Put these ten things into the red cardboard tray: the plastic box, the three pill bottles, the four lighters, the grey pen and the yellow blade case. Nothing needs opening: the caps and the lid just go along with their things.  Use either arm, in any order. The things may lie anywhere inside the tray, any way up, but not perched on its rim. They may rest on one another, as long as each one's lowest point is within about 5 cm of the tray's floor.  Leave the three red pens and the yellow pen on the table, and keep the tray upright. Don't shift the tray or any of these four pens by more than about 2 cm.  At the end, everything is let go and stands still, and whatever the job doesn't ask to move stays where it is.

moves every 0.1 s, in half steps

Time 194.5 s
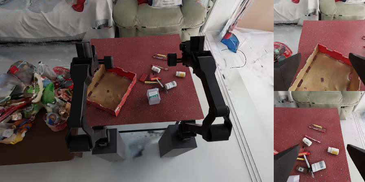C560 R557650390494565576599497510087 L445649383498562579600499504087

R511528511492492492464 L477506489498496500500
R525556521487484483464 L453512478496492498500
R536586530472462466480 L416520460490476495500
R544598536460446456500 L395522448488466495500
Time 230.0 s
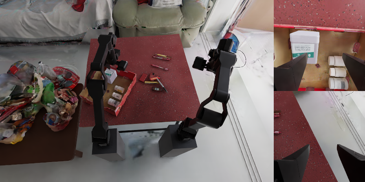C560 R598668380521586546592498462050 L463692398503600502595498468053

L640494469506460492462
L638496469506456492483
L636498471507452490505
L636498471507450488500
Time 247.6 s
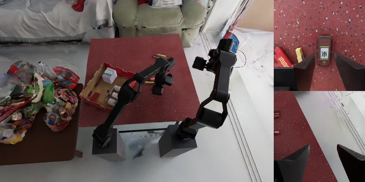C560 R598668380521586546592498462050 L530714378501600500481500402035

L500536502
L500520500500500500465
L500508500498500500465
L500502500498500500479
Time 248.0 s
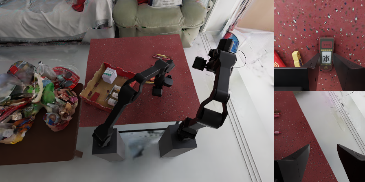C560 R598668380521586546592498462050 L529719379501600500481500402019

L500500498500500502482
L500486498500500500482
L498474500500500500482
L500448498
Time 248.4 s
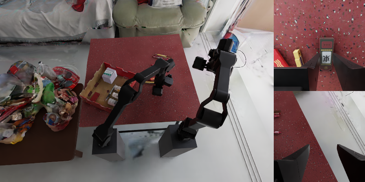C560 R598668380521586546592498462050 L530715379501600499481500402019

L498428498
L498450500
L498484502
L500502500
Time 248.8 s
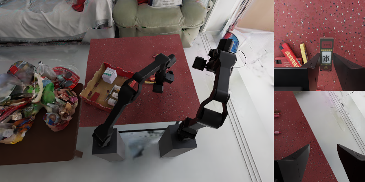C560 R598668380521586546592498462050 L529708379501600500481500402019

hold
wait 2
L478478505
L455458510502502500490
L417436518508506498490
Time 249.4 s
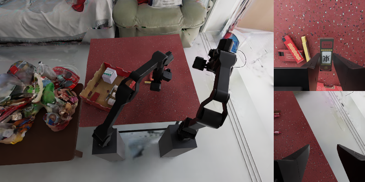C560 R598668380521586546592498462050 L523702380502600500481501402019

L393424524512510497490
L374430529514514497490
L368442531516516497490
L364466531516516497490
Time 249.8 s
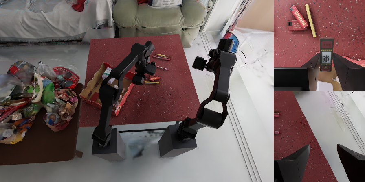C560 R598668380521586546592498462050 L498689386506599510471511405019

L360480533518516497490
L362506533516514499490
L364522533516514499490
L398564527512512499490
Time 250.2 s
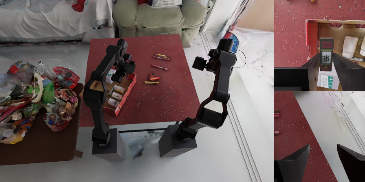C560 R598668380521586546592498462050 L471691392510597520463522410019

L429596520510510499490
L469610510506506500490
L490604507
L502582502
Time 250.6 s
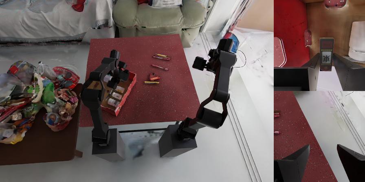C560 R598668380521586546592498462050 L465711394511597523459526412019

L502560502
L500530500500500500514
L500512500500500500512
L500502500500500500511
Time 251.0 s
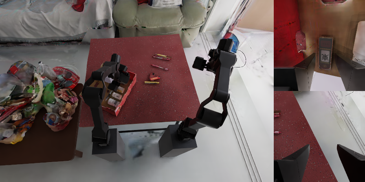C560 R598668380521586546592498462050 L465717394511597523460526412030

hold
hold
hold
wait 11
L500466500
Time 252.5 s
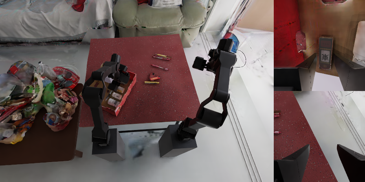C560 R598668380521586546592498462050 L465716394511597524460526412030

L498432498
L508390496496496500500
L520366495492490500500
L562384493488480497491
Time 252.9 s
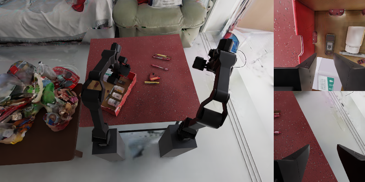C560 R598668380521586546592498462050 L468695394510597520464523410026

L598420493484474497491
L633468493478472499500
L642498495478468501500
L636540495480470503500
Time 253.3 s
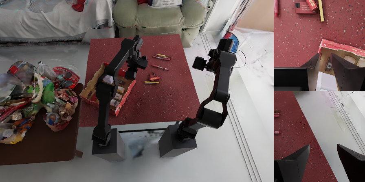C560 R598668380521586546592498462050 L494689393507599508483509402020

L628566497482472503500
L586574501488482503500
L552564501494490502500
L518534501
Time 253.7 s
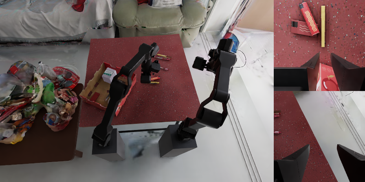C560 R598668380521586546592498462050 L510702392503600501494502400020

L506510500
hold
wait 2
L506522502
L512546503
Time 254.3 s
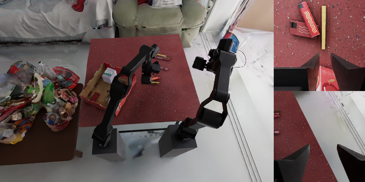C560 R598668380521586546592498462050 L511705392503600502494502400020

L508560504
L504560502
L502548502
L502538502
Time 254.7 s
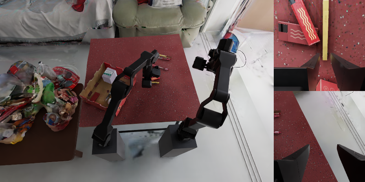C560 R598668380521586546592498462050 L512716393503600501494502400020

L500520500498498500480
L500510500498498500480
L498502500500498500493
L500500500500500500495
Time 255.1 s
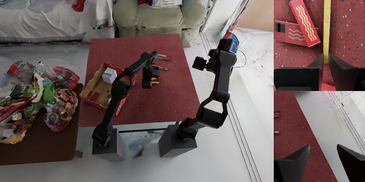C560 R598668380521586546592498462050 L512718393503600501495501400006

L500488498500500500495
L500474500500500500495
L498448498
L498430498
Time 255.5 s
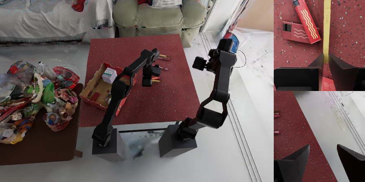C560 R598668380521586546592498462050 L512711393503600501495501400006

L498452498
L500484500
hold
hold
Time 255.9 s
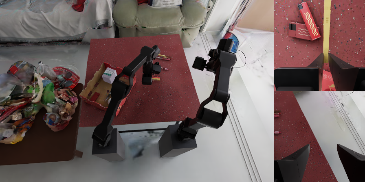C560 R598668380521586546592498462050 L512707393503600501495501400006

hold
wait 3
L486472497500502500495
L472444497502504502495
L440412495504510500495
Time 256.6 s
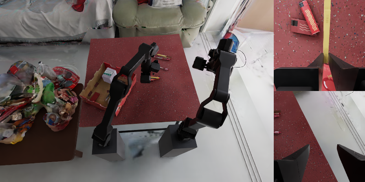C560 R598668380521586546592498462050 L509702392503600501494501400006

L412398491506516502495
L382420492506524502495
L368448491508528502495
L356480490506528504495
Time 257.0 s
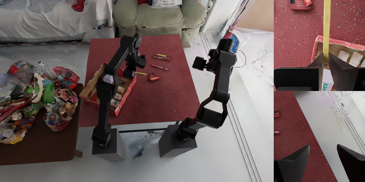C560 R598668380521586546592498462050 L484685391503600505477506403006

L354496492506526504495
L380510494506522504495
L406520495506518502495
L452560497504514502495
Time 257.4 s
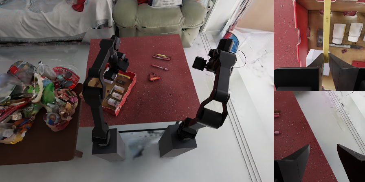C560 R598668380521586546592498462050 L462688390503600508463509407006

L482598503504514502495
L500612504502510500495
L500606504
L500582504
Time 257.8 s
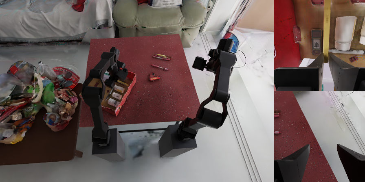C560 R598668380521586546592498462050 L461708390504600509458510410006

L500560502
L500530500500500500514
L500510502500500500512
L500502500500500500510
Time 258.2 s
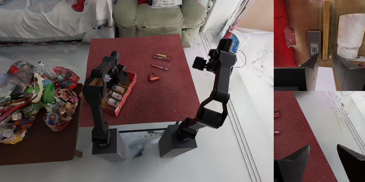C560 R598668380521586546592498462050 L461714390504599509458510410022

L500500502500500500495
hold
hold
hold
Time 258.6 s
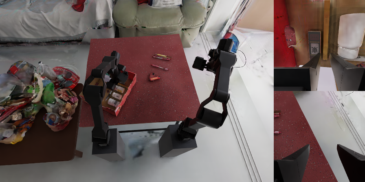C560 R598668380521586546592498462050 L461714390504600509458510410017

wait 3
L500472498
L500446498
L516410499502494498500
L530392500500488496500
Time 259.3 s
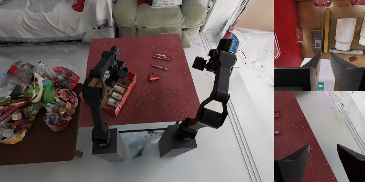C560 R598668380521586546592498462050 L461705390504600509459510409017

L570408506499474490518
L598436507497462484518
L624470510495450480507
L632488513491444478500
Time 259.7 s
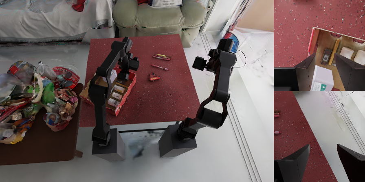C560 R598668380521586546592498462050 L483690392511599509489510401033

L635502515489442477500
L635504515489444477500
L627520515491452482500
L619536514491458483500
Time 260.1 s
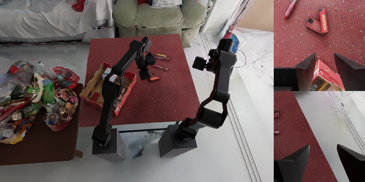C560 R598668380521586546592498462050 L509694395520598508527503404033

L578548510493474490500
L540548508496486494500
L512526505
L504510500
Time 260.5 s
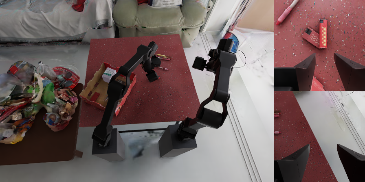C560 R598668380521586546592498462050 L517702396522597508536499407033

hold
hold
hold
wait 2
L514520507
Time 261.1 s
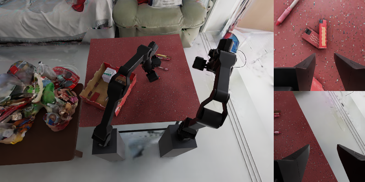C560 R598668380521586546592498462050 L518702396522597508536499407033

L527540511
L525556513
L518558509
L512546507
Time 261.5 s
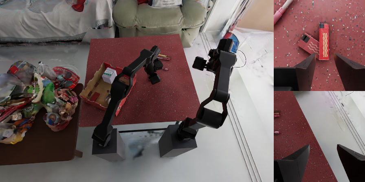C560 R598668380521586546592498462050 L522712398522597508536499407033

L508538504
L504518504500500500467
L502510500500500500467
L500502500500500500482
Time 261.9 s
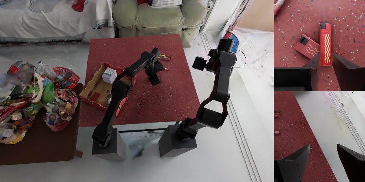C560 R598668380521586546592498462050 L523715398522597508536499407016

L500500498500500500485
L500486500500500500485
L500474498500500500485
L498448500
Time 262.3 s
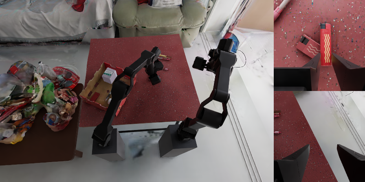C560 R598668380521586546592498462050 L523712398522597508536500407016

L498430500
L498452500
L500484500
L498504500
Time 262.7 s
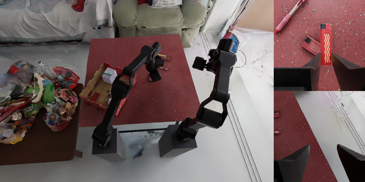C560 R598668380521586546592498462050 L523704398522597508536500407016

hold
hold
hold
hold
L480476495500494502490
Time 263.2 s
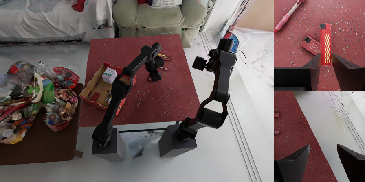C560 R598668380521586546592498462050 L522704398522597508536499407016

L458454490500488502490
L415434480500470502490
L385430472500456504490
L366444465500442504490
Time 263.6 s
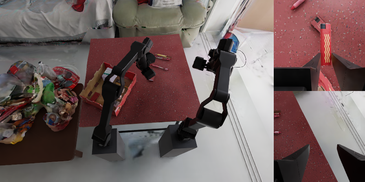C560 R598668380521586546592498462050 L505691393517598513556501417016

L360460465502434504490
L356480462504424502490
L354488464508420500490
L352498464512418497490
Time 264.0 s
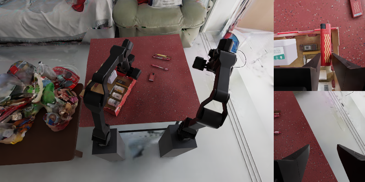C560 R598668380521586546592498462050 L477686386506597523590505457016

L352500464514418497490
L354502464514422495490
L354502464516428493490
L383514472514446493490
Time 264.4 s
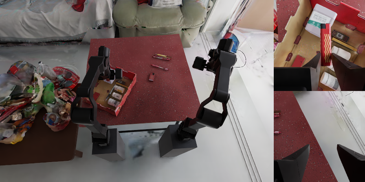C560 R598668380521586546592498462050 L449687379494594533600504508016

L411524479512458495490
L456568490510468495490
L484606499510468495490
L500620504506478496490
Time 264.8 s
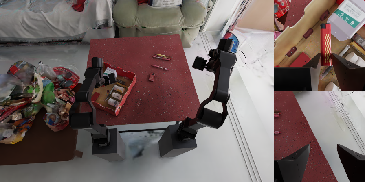C560 R598668380521586546592498462050 L441702377488592538595499531016

L500610504504488498490
L500584502
L500562500
L500530502500500500515
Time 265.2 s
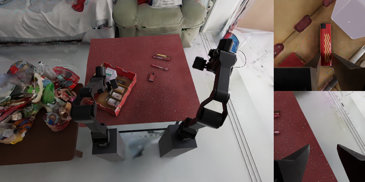C560 R598668380521586546592498462050 L441716377487591539594498534016

L500512500500500500515
L500502500500500500514
hold
hold
